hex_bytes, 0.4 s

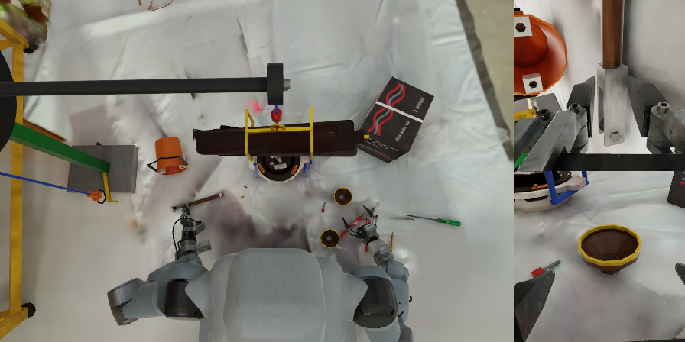R 310 1519 114, -41 38 83, 90 -1 44, 101. L -424 1571 137, -23 50 84, 12 87 -48, 27. Camera 1591, -6 98 19, 100 6 0

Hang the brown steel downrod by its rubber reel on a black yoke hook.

80080080080080080000F7F67F46F97098247EFABA
